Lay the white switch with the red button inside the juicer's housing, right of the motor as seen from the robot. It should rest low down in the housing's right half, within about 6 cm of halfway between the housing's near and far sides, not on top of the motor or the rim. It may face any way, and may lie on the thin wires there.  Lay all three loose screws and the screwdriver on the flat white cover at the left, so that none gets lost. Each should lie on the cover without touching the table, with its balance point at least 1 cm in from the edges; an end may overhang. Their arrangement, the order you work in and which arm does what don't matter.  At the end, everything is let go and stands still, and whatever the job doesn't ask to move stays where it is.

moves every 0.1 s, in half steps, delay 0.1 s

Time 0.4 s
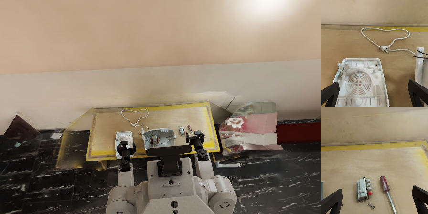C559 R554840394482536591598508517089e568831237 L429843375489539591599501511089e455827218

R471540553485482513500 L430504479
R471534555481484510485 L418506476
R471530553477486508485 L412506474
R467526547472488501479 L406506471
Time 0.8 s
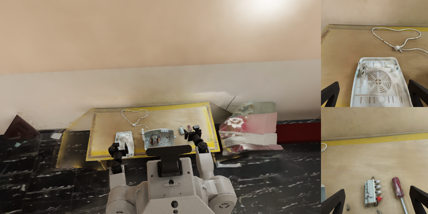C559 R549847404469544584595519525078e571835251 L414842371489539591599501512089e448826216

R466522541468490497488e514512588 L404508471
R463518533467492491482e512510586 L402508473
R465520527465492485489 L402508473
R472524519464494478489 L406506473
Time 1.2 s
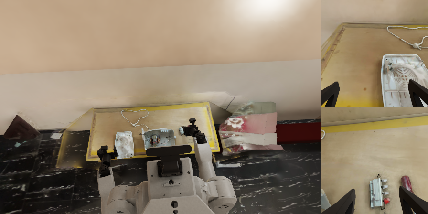C559 R543850412466562571594522526053e574837267 L395843366489539591599501512089e439824215

R477536510456492472495e749424666 L408506473
R492558503448494459500e747404692 L416506476
R492570499440492452500e729388717 L422506479
R503584494439492446500e710374725 L435504482
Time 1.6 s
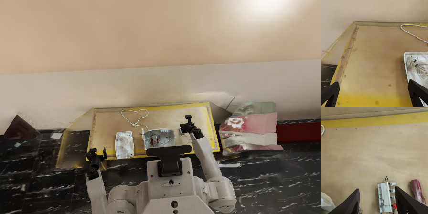C559 R537850415466569564594522526045e590834280 L377843362489539591599501512089e431822214

R521600488439492442500e680372718 L443504483
R544604486443494442500e649380691 L461504488
R558604485449496445500e621390664 L473504489
R565588488458498454500e594408627 L489502493
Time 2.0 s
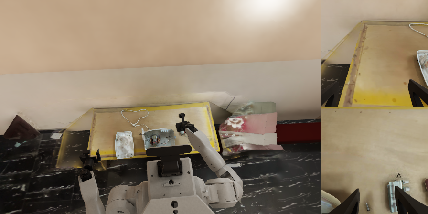C559 R529855415471581550595516528045e605826298 L367843359489539591599502512089e426821214

R565568492469500463500e570428593 L496502496
R558544500481502472500e548448561 L498504496
R543520508492502483500e527472531 L500502498
R519506508 L500502498
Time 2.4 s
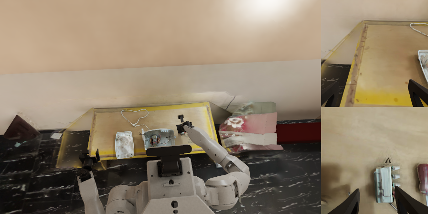C559 R536864413486592536596504528045e615816312 L366843359489540591599501511089e425821214

R502510496 L498502496
R499516490 L500504496
R497516490 L498502498
R499514492
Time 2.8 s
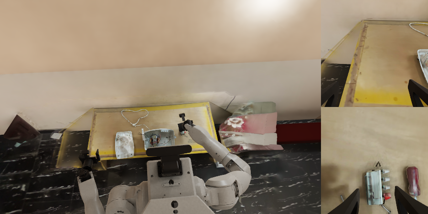C559 R538864415488592537596502527045e616815313 L367844359489540591599501511089e425821214

R500508496
hold
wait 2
R500506498
R498512498
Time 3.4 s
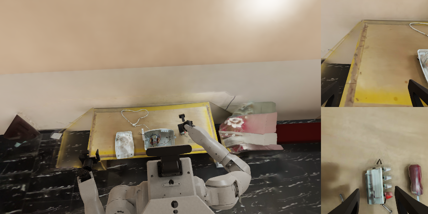C559 R538865414488592536596502527045e616815313 L366844359489540591599501511089e425821214

R499524494e523476516
R497534492e528470523
R504530498500498500500
R518518518
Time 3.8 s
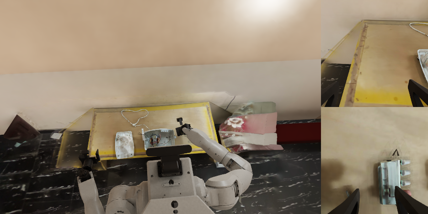C559 R534872410486593534596504529045e618813315 L366843359489540591599501511089e425821214

R511516511e518474522
R502514500500498500500e522470526
R504502504500498500460
R510490517504502500460
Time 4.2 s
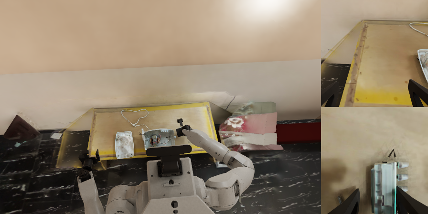C559 R535876410486593535595503530038e620809318 L366843359489540591599501511089e425821214

R507496507502502500470
R504498502500500500472
R502496502500500500472
R502498502500500500472
R504498502
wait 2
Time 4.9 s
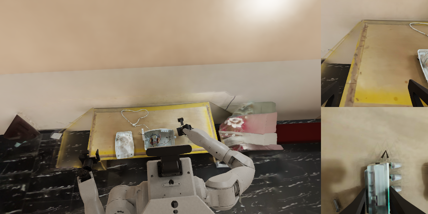C559 R536876411487592536596503529029e621809318 L366844359489540591599501511089e425821214

hold
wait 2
R500478500
R500458500
R501426494506492501490
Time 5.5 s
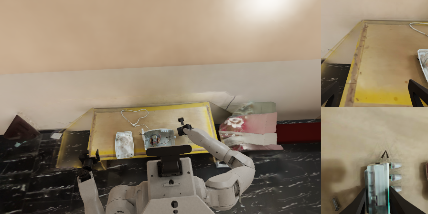C559 R537874411487593535596503529029e622807319 L366844359489540591599501511089e425821214

R497406486512482503490e558436520
R497398472516468504490e581412518
R503394468520456502490e587402512
R503398464522452500490
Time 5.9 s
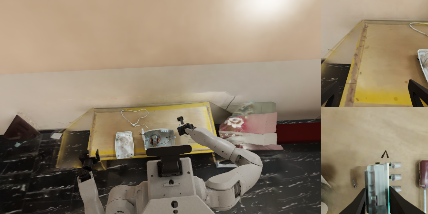C559 R534859406478590538590503544029e631798320 L366844359489540591599501511089e425821214

R500410462520452500490
R490430457516452500490
R480444452512452499490e541426510
R470452455510452499490e526434523
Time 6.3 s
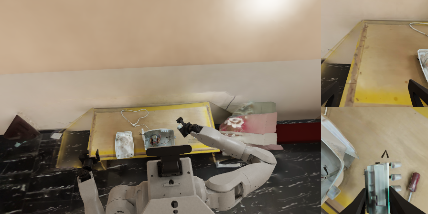C559 R533842399464585539570497571029e643783320 L366844359489540591599501511089e425821214

R459446462510448499490e515440532
R447448467510444497490
R441458468509444495490
R440472474507450491490
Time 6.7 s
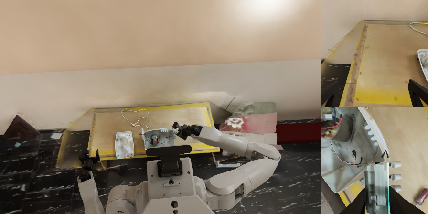C559 R525836390453584528541493591029e645775325 L366844359489540591599501511089e425821214

R431488467505452490490
R425506465501452488490e450480580
R427516467502452484490e437480588
R438542478502458482490e432492582
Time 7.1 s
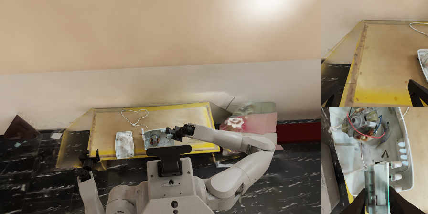C559 R513836381453588513509491599029e639772336 L366844359489540591599501511089e425821214

R441562486504464482490e425510571
R459570492501480490490
R481570492498494498490
R500560496
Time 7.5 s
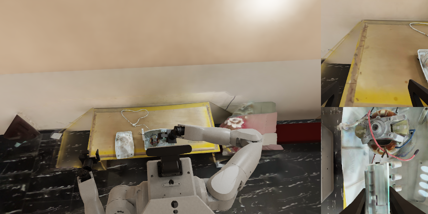C559 R503846379459591505488489599029e628773347 L366844359489540591599501511089e425821214

R508552497e496536482
R500528496e497528486
R499514492
R497502494
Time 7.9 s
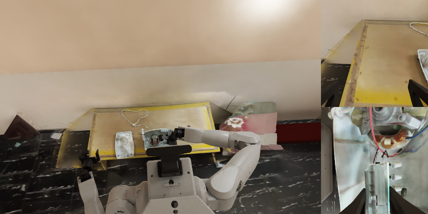C559 R505855379460592505489490599029e627778345 L366844359489540591599501511089e425821214

R496500498
hold
hold
hold
hold
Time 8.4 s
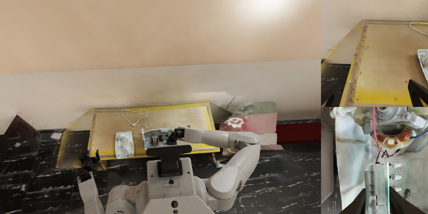C559 R505855378460592505489490599029e627778345 L366844359489540591599501511089e425821214

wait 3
R504502500
R508504503
R510506503
R512506503
R512512503
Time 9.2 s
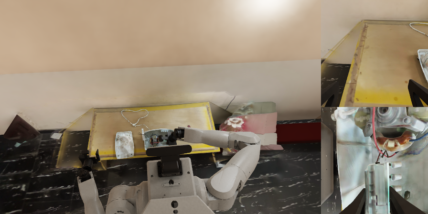C559 R505855378459591505488490599029e627778345 L366844359489540591599501511089e425821214

R510516503e501516488
R506514503e501518488
R506520497
R504520496
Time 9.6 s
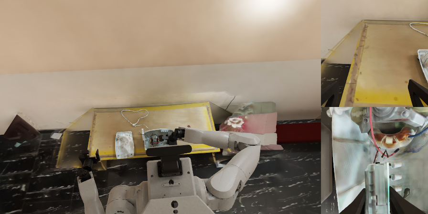C559 R505857379459591505489490599029e627780343 L366844359489540591599501511089e425821214

R506514501
R506516503
R504520500
R506518501
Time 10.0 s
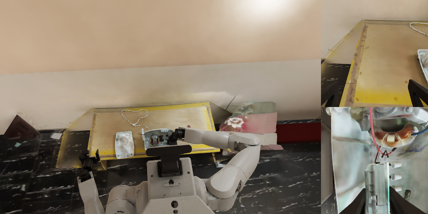C559 R505858379459591504489490599029e627781343 L366844359489540591599501511089e425821214

R506520499
R508524499e499518488
R508524499e499518488
R508528497
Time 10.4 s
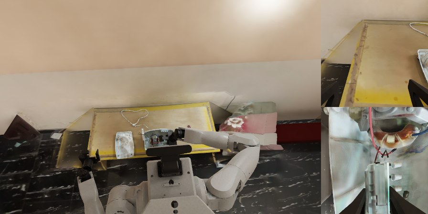C559 R505859380458591504488490599029e627782342 L366844359489540591599501511089e425821214

R508530497500500498490
R500500500500500500490
R500500500
hold
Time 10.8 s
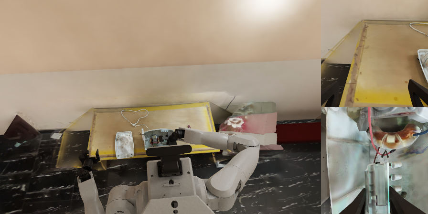C559 R505860380458591504488490599029e627783342 L366844359489540591599501511089e425821214

R500506500
R500506500
R500506500
R502506500502500500525
R502506500502500500525
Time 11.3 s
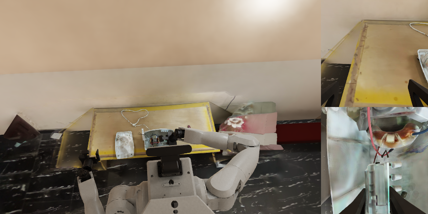C559 R505860380458591504489490599029e627783342 L366844359489540591599501511089e425821214

R500506500500500500522
R502506498500500500505
R502504500
hold
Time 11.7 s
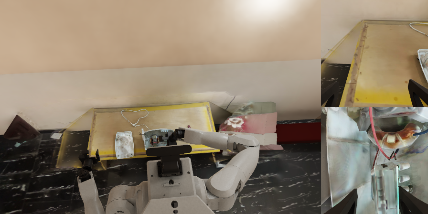C559 R505860380458590505489490599051e627783342 L366844359489540591599501511089e425821214

hold
R502482500
R502462500
R500428502
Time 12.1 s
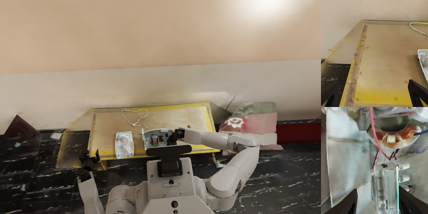C559 R505860380458591505489490599051e627782342 L366844359489540591599501511089e425821214

R498404502
R505376507502494500500
R518368506504490498500
R552396503507476495500
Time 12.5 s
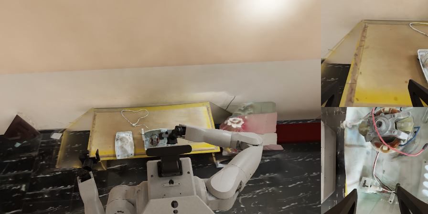C559 R505843378459591503485490598051e630775344 L366844359489540591599501511089e425821214

R576428501509464489500
R595490499510458481493
R597528499510456479493
R585560498510458479491e523506472
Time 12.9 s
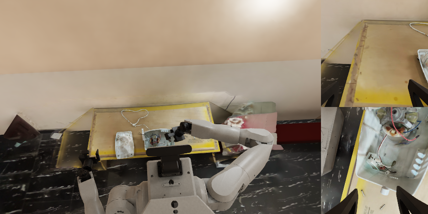C559 R519834377467594498460488591047e637763343 L366844359489540591599501511089e425821214

R576574501510460479500e513532469
R571602497508458477500e502548474
R568620486504460474500
R545612490504468478500
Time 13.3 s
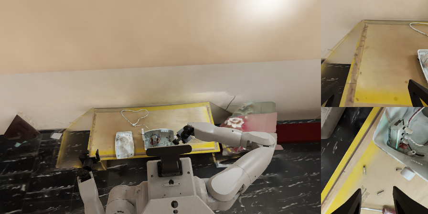C559 R534850378482598499434489574040e639766339 L366844359489540591599501511089e425821214

R524594504506472482500e474556496
R502570516505480488500e471566491
R498570516505484490500e471568489
R502572496499490490500
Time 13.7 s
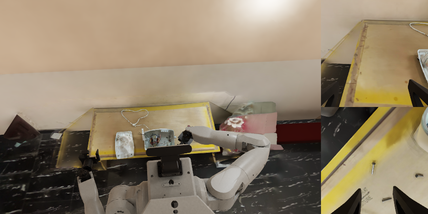C559 R539866381493600503421493561040e636773339 L366844359489540591599501511089e425821214

R499556486495494493500
R497520494
R493496507e497514494
R497492510e499512492
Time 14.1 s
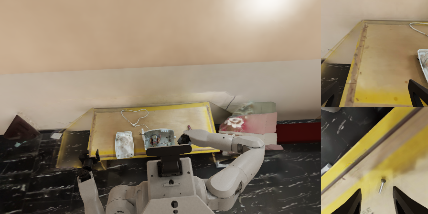C559 R539876379497600500418498558040e633780338 L366844359489540591599501511089e425821214

hold
R503504492
R503502494
hold
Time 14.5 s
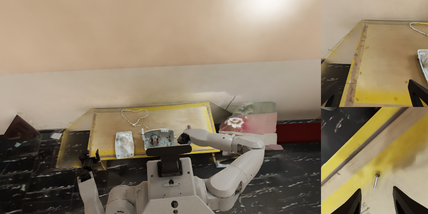C559 R539875380497600501418497558040e632781337 L366844359489540591599501511089e425821214

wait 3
R500506502
R500514504
R502522504
R498524504e493526487
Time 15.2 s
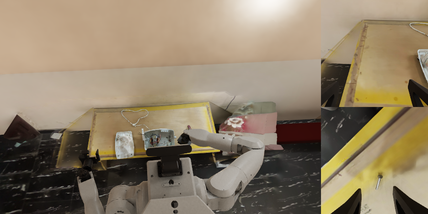C559 R540876380497600500419498558040e632782337 L366844359489540591599501511089e425821214

R498520502e493526485
R498520496
R501518492
R500512500
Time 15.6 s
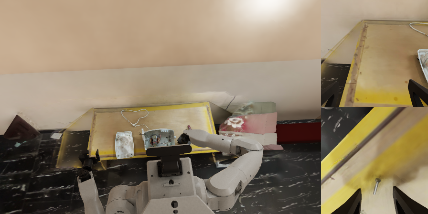C559 R539880381497600501419497558040e631785335 L366844359489540591599501511089e425821214

R498508500
R498506498
R498504498500500500460
R498504498500498500460e499508494
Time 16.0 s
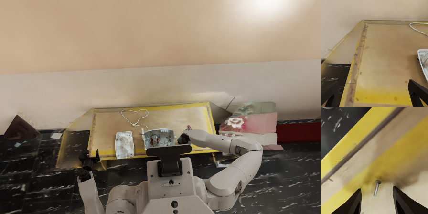C559 R540880382497600501419497558033e631786335 L366844359489540591599501511089e425821214

R498504498500498500475e499508494
R494506499502500502495
R494504501
R492504501
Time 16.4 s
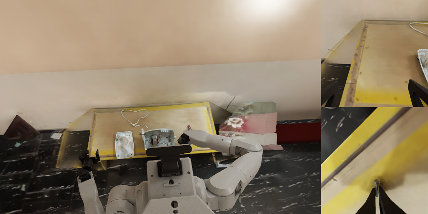C559 R540881381499600500418499558005e631786335 L366844359489540591599501511089e425821214

R492504503
R494504501
R492502501
R492504501
R492504501
R492502503
R494502503
R494504501
R492504501
R492482503
R492460501
R496428518
R498402538504500504496
R487382569508500505496
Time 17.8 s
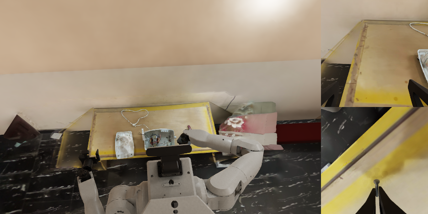C559 R539874380498600499418499557005e632784335 L366844359489540591599501511089e425821214

R477378576508500503496
R453386572506498503496
R429392566504496504496e455494550
R408406562503496506496e436504558
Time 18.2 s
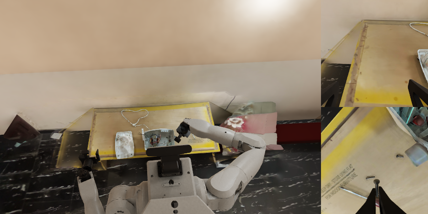C559 R535851394497600502418496558005e630778342 L366844359489540591599501511089e425821214

R396420558503496506496
R386444541
R372448538504496504496
R357462523503496506496
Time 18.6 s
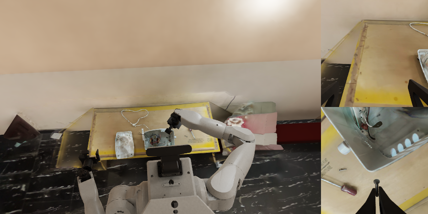C559 R516838404494600504417493556005e616779353 L366844359489540591599501511089e425821214

R354470512501496506496
R356484498
R354494490500496502496e381500545
R353502480500496504496e380500537
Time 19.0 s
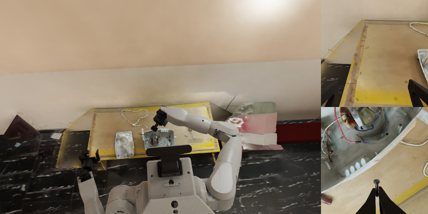C559 R490834406491600504417490555005e595781363 L366844359489540591599501511089e425821214

R354506474502496504496
R355510464500496504496
R362520453
R367530445500496502496
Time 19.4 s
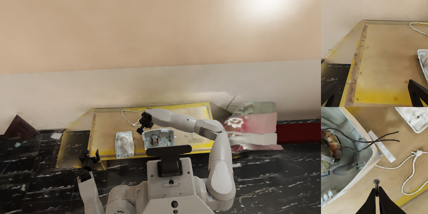C559 R464835401489599503416489553005e574782367 L366844359489540591599501511089e425821214

R372538436500494502496
R382550429498494502496
R390556427
R404568427
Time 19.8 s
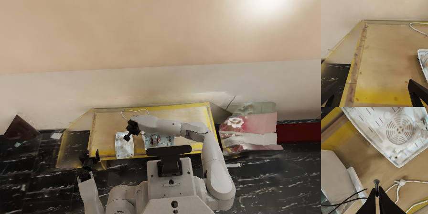C559 R441843389488599503415488551005e553787365 L366844359489540591599501511089e425821214

R413578423498496500496
R431582427
R442582434
R462574454
